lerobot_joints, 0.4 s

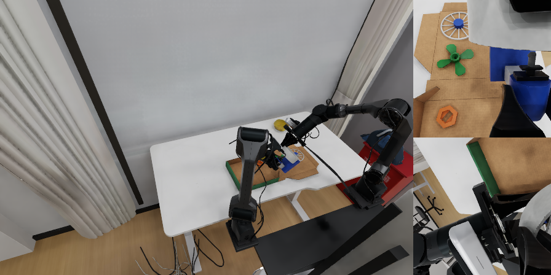R joints 22 97 -58 59 51 9, 263 -20 228, -4 72 -69, -41 -65 -65, 4. L joints -30 106 -44 93 -38 -45, 239 10 143, 1 -75 -66, -100 -3 2, 34. Camera -323 530 961, 70 -20 -69, -28 -96 -1
{"right_j1.pos": 21.6, "right_j2.pos": 96.6, "right_j3.pos": -58.1, "right_j4.pos": 59.3, "right_j5.pos": 51.5, "right_j6.pos": 9.0, "right_grip.pos": 4, "left_j1.pos": -29.8, "left_j2.pos": 105.5, "left_j3.pos": -43.5, "left_j4.pos": 93.0, "left_j5.pos": -38.1, "left_j6.pos": -45.5, "left_grip.pos": 34}

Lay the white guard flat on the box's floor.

{"right_j1.pos": 18.5, "right_j2.pos": 93.0, "right_j3.pos": -59.5, "right_j4.pos": 55.8, "right_j5.pos": 56.4, "right_j6.pos": 12.7, "right_grip.pos": 0, "left_j1.pos": -29.8, "left_j2.pos": 105.5, "left_j3.pos": -43.5, "left_j4.pos": 93.0, "left_j5.pos": -38.1, "left_j6.pos": -45.5, "left_grip.pos": 20}
